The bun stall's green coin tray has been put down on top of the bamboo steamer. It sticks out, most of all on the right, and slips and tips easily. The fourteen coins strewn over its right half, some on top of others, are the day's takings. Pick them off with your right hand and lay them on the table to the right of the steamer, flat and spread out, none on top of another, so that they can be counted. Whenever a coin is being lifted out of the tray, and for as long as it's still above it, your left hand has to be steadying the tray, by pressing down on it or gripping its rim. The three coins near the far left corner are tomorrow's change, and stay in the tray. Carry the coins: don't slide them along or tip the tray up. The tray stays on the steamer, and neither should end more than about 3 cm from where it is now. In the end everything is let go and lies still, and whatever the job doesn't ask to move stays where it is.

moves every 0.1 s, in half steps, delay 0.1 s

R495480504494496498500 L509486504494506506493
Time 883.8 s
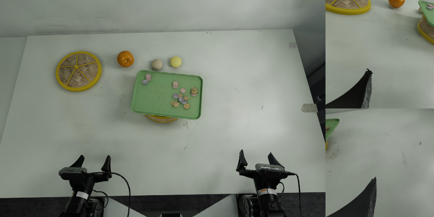C568 R585699287505542591599506492100 L437701280511544589599485496100

R488462507489492498500 L517472506488514511493
R483440515485488497491 L528452516483522515486
R477430521481486497491 L535442523480528516489
R474430529479484496490 L543444533480532516486
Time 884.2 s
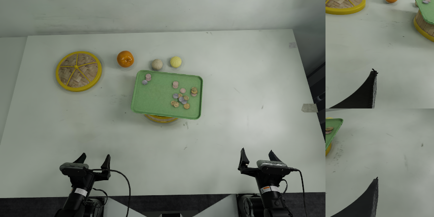C568 R583691288501549587600505496092 L440696282515553583599491487084

R473432535477484495494 L544448538481532514490
R468440542478484493492 L543456544484532514486
R468444546478484493494 L545460548485534512490
R466452552478486493492 L545466553487534509488
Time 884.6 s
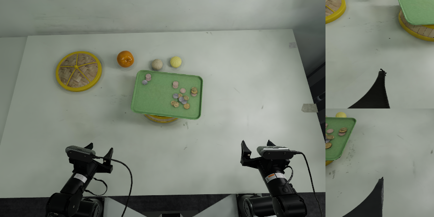C568 R578680295494559580600504505081 L447688289524563574596498471066

R469456556478486493494 L544468557488532507492
R465462558481484493492 L545474560490530508488
R459466559481482493495 L544478561491530506491
R455474562480482494493 L544484561492530505489
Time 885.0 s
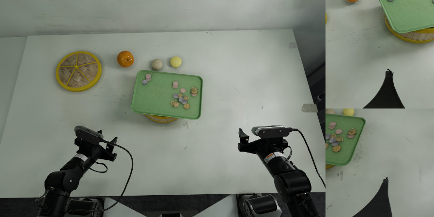C568 R572673305490568573599501512071 L453684299532569565590500456051

R453478562480482494495 L546488561493530503493
R450486563481482493493 L545492563496528502490
R448492562481484493495 L544496564497528501492
R447498561483484494493 L545502563497528501489
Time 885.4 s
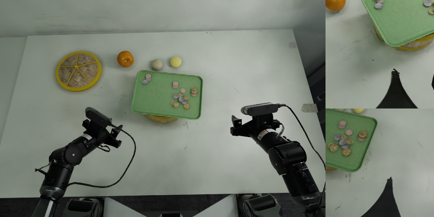C568 R564670316487576563598500521062 L458685309539573556582500443038

R447502561483484494495 L545504563498528499493
R445508560483482494493 L545506563499528497491
R442510557483482494495 L545510563499528497493
R441518555483484494494 L545512560499526497490
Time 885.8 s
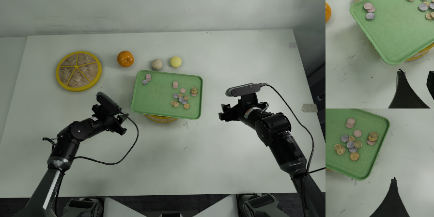C568 R556672327485583554596499529053 L464687320547573549573499432026

R440522552483484494500 L545516560500524496493
R441528547485484493494 L543520559502524497491
R439530546485484493495 L544522557503524495493
R439534544485484493494 L545524555503524495492
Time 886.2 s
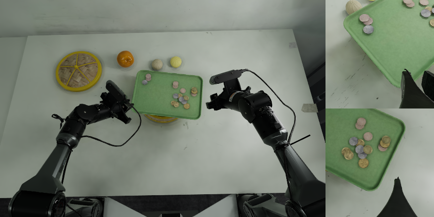C568 R546677336484588545593499536045 L469691331552573545566499425014

R442534539485484493500 L544524550503522495495
R458524525489488495500 L535516534503518495500
R465522518491490496500 L530514527503514495500
R469520515492490497500 L528512523502514494500
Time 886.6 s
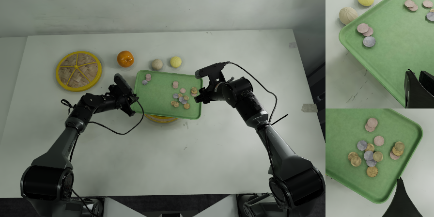C568 R539682341484591537591499542041 L472696338556572541559500419009

R470520514494492498500 L528510523502512494500
R472518510494492498500 L526508519502512494500
R476514508495492497500 L524504515503510495500
R478510508497494498494 L521502511503510495491
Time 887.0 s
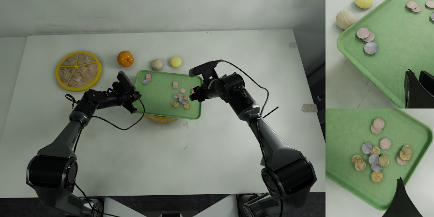C568 R535686344483593534589500545041 L474700342559571539556500417009

R482510505497494498494 L521502509502508494491
R484510506497494498500 L521502509500508496500
R484512506497494498500 L521502509500508496500
R483510504497494498500 L519500507500508496500
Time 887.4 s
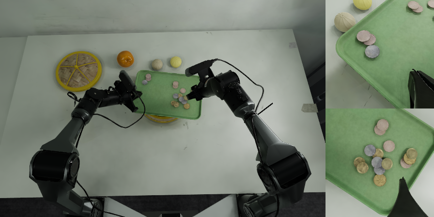C568 R533688345484593532588499547036 L475701344560570539554500416000

R487506501 L518496502500506496500
R491502499 L517494499500506496500
R494500498 L516492498500504496500
R494500498 L516492498500504496500
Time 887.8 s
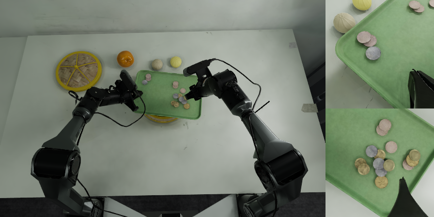C568 R532688345484594531588499547036 L476702345560570538553500415000

R494498498 L516492498500504496500
R494498498 L514492497500504496500
R494500498 L513492499
R494500498 L514492497
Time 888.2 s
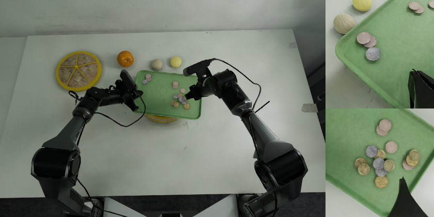C568 R532688345484594531588499547036 L476702345560570538553500415000

R494500498 L514494497
R494500498 L514494497
R494500498 L514494497
R494500498 L514494497
R497500498 L514494497
L511494498
L506496499
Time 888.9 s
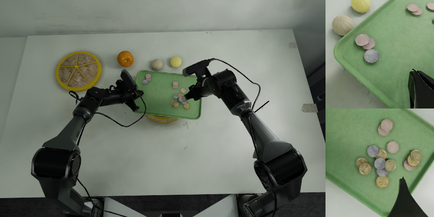C568 R531688345484594531587499548036 L477701344562569538552500415000

L503496499
hold
hold
R487510513499516502500 L503512502
R474518526497534501500 L507526504
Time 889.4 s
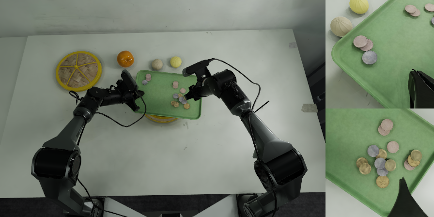C568 R530688346484594531588500548036 L477701344562569537552499415000

R466526535497546501500 L505530503
R468528539498552499500 L501530503
R476528534498550499500 L496526502
R482526529498548499500 L496524502
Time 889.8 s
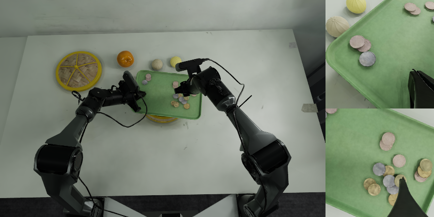C568 R524694351491594532597501524036 L479705345564568537551499414000

R490526520499532497500 L496522500
R494526513501520498500 L496520500
R498524511502510497500 L496518500
R498518511504506498500 L496516500
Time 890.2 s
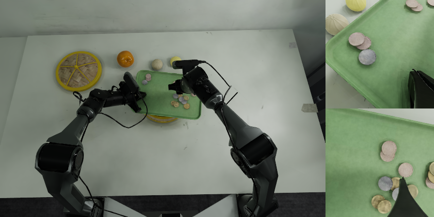C568 R522698352497595531599500510036 L479706345564568537551499414000

R498512511 L494514498
R499510509 L494514498
R500514507 L494516498
R501518506 L494518498
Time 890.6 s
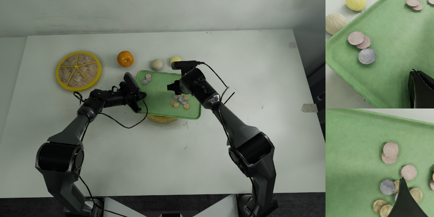C568 R521700353497595532600500510036 L479707345564568537551499414000

R502522504 L494518498
R502516504 L494516498
R502508504 L494514498
R503504507 L494512498
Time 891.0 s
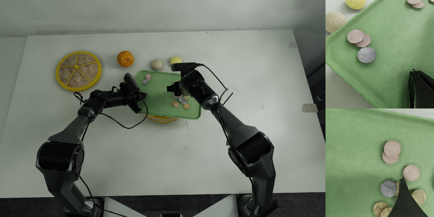C568 R521702353497595532600500509036 L479708345564568537551499414000

R504502505 L494512498
R504502505 L494512498
R503502507 L494512498
R504502505 L494512498
R504502505 L494510498
R504502505 L496510500
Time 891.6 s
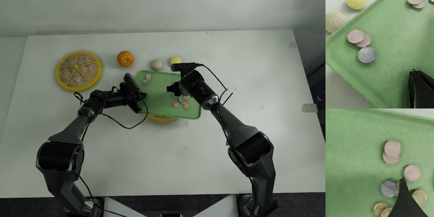C568 R521703353497595531600500509036 L479708345564568537551499414000

R503502507 L497508498
R504502505 L497508498
R504502505 L497508498
R502502504 L498508496
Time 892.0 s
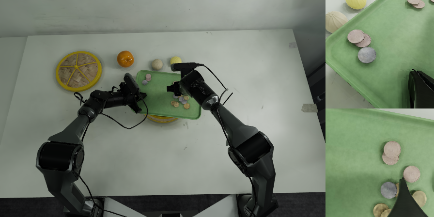C568 R521703353497595532600500509036 L479708345564568537551499414000

R502500504 L497508498
R502500504 L497508498
R502500504 L497508498
R502500504 L497508498
R502500504 L497508498
L497508498
L497508498
L497508498
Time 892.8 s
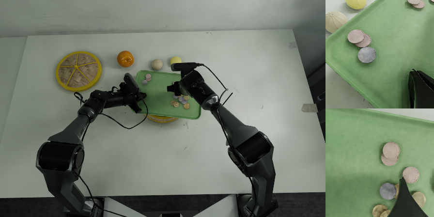C568 R522703354498594533600499509036 L479708345564568537551499414000

L497506498
L497506498
L497506498
R498516506 L497508498
R496530514 L497508498
R496538514 L497506498
R498538511 L497506498
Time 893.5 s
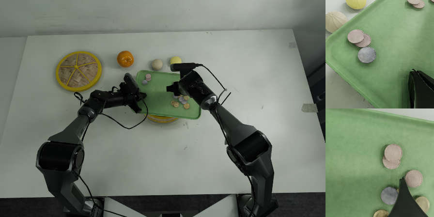C568 R521707355498595533600499509036 L479708345564568537551499414000

R500528507 L497508498
R501522506 L497506498
R502512504500500500495 L497506498
R504508500500500500495 L497506498
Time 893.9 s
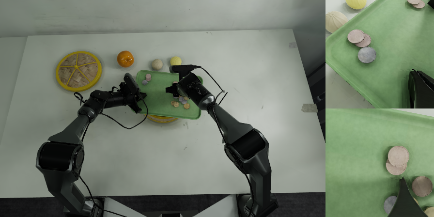C568 R520710356497594534600500510033 L479708345563568537551499414000

R506508499498500499495 L497506498
R507508497497502498495 L497506498
R507508497497502498495 L497506498
R508508495497502498495 L498506499
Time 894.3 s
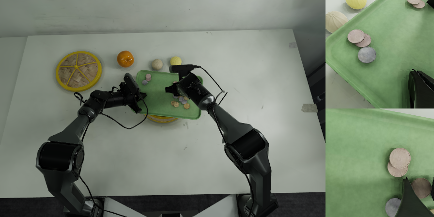C568 R520710356497594534600500510026 L479708345563568537551499414000

R508508495497500498495 L498506499
R508508495497500498495 L498506499
R508484495498500499495 L498506499
R508460495498502499495 L498506499
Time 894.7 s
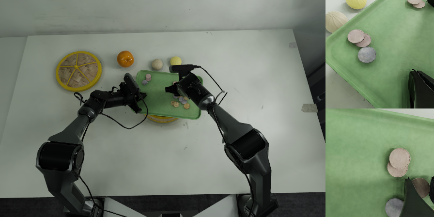C568 R520710356497594534600500509023 L479708345563568537551499414000

R506440494500502500495 L498506499
R504422498501502503508 L499506497
R503444499 L498504499
R502470497499498502500 L498504499
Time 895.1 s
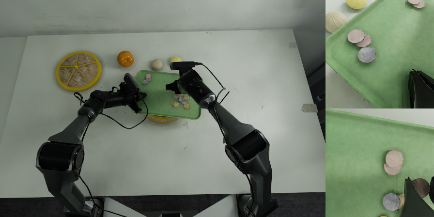C568 R520702356498594535600500508023 L479708345563568537551499414000

R502494494 L498506499
R502502494 L498506499
R502508494496500500500 L498504499
R500506496 L498506499
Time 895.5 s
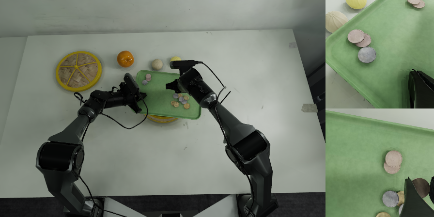C568 R521703356498594534600499509023 L479708345563568537551499414000

R499502497 L498506499
L498504499
L498504499
L498504499
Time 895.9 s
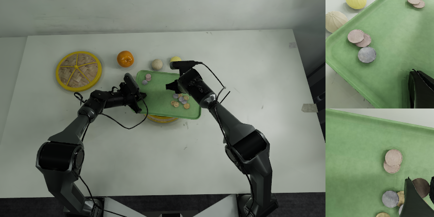C568 R521703356498594533600499509023 L479708345563568537551499414000

L498504499
L498504499
L498504499
L498504499
L498504499
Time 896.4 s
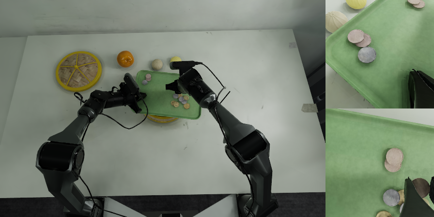C568 R520703355498594533600499509023 L479708345563568537551499414000

L498504499
L498504499
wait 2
R528498501500496500500
R553496503500494500500
R575492506502492501500
R582484510503490502500
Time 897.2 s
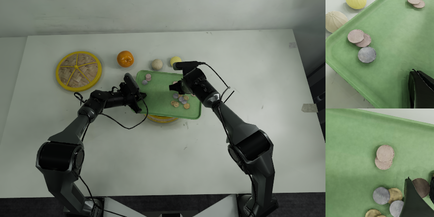C568 R527704355498595530599499511023 L479708345563568537551499414000

R583482511506488502500
R583482508504488500500
R581490507504488500500
R581494507503488502500
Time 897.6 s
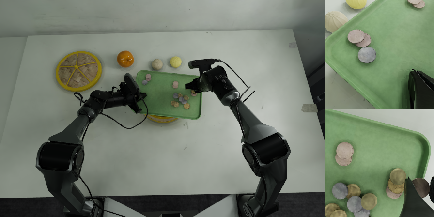C568 R542702356496595530599499517023 L479708345563568537551499414000

R581504507503488502500
R580510509506488502500
R578518508506488502500
R576522508506490502500
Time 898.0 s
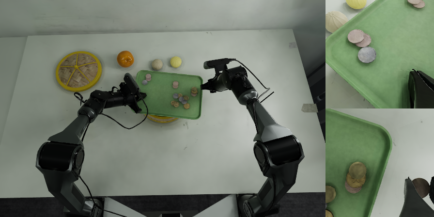C568 R556705357493595530597500523023 L479708345563568537551499414000

R574526510504490500500
R574528510504490500500
R574530510504488500500
R576536508504488500500
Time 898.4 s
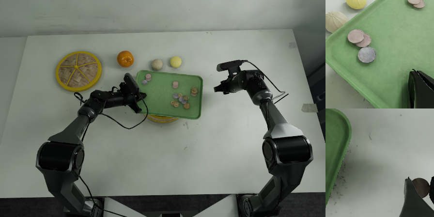C568 R569709358491595530596500529023 L479708345563568537551499414000

R576540508503490499500
R574542507503490499500
R567546507503490499500
R561548506502490501500
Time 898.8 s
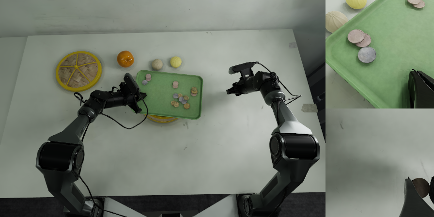C568 R581715359489595530594500535023 L479708345563568537551499414000

R543552504502494501500
R528554504
R513548501
R506542502
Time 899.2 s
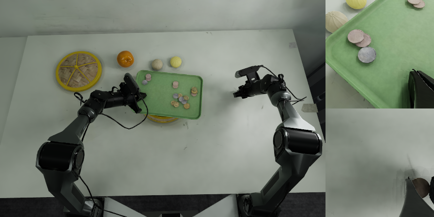C568 R587723360487595530593501538023 L479708345563568537551499414000

R502526501500500500514
R502514501501502498512
R502506501501502498506
R502504501
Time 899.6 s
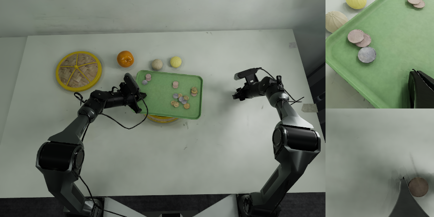C568 R587726360487594530593501538035 L479708345563568537551499414000

R501506498
R501504498
R498472499
R495438497
R471404493500490500500
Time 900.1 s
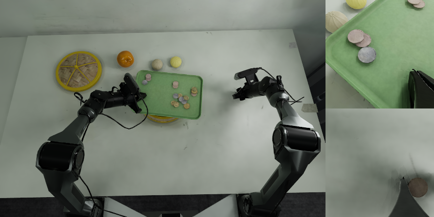C568 R587724360487595530593501537035 L479708345563568537551499414000

R446382491503480499500
R419392488503470499500
R407408485501466498500
R410430485499468497500
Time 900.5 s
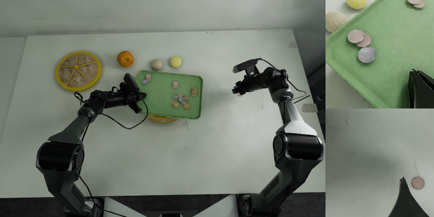C568 R576707359482594529587502549035 L479708345563568537551499414000

R416442486499470497500
R419452486501470498500
R419458486501470498500
R416466486501472498500
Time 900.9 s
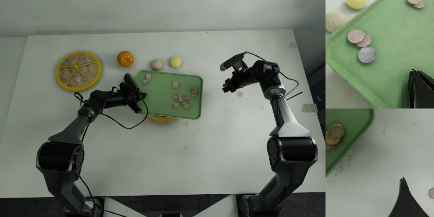C568 R562699358478594525578502563035 L479708345563568537551499414000

R413472487502472497500
R410480487501472498500
R410488487501472498500
R417496489499474497500
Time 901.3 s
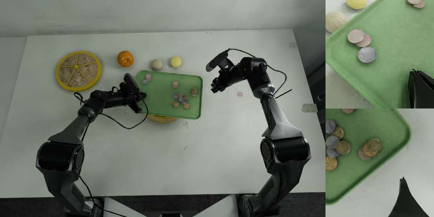C568 R547694356475594522567501574035 L479708345563568537551499414000

R426502490499478497500
R446502491499484497500
R459512493499488497500
R469520497499490497500
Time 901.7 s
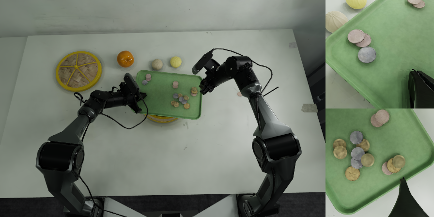C568 R537694355473594519560501580035 L479708345563568537551499414000

R472524499501492498500
R476522501501494498500
R482514502
R487516501
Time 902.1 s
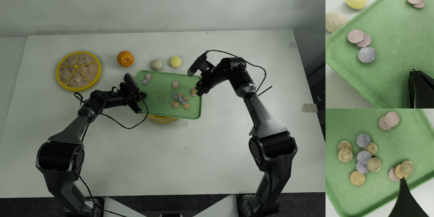C568 R534697355473595518557501582035 L479708345563568537551499414000

R489518502
R491522503
R491524503
R492524502
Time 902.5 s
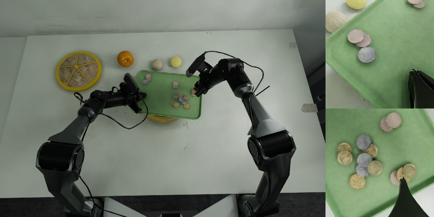C568 R533699355473594518557501582035 L479708345563568537551499414000

R493516500
R491512499
R494508498
R494508498
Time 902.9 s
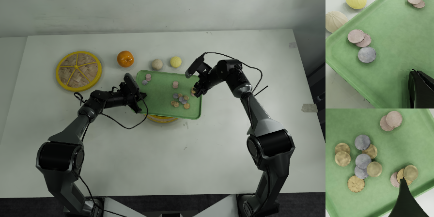C568 R533701355473595518557501582035 L479708345563568537551499414000

R494508498
R494506498
R494506498
R496506500
R497504501
R497504501
R498504499
R498504499
R497504501
R497504501
R497504501
R497504501
R497504501
R497504501
R492518505
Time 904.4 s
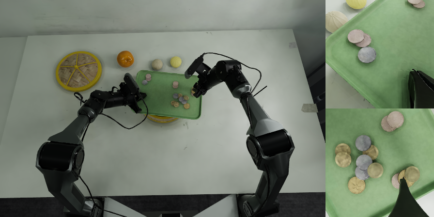C568 R532701355473594518557500582035 L479708345563568537551499414000

R487532509
R487540509
R491540506
R495530504
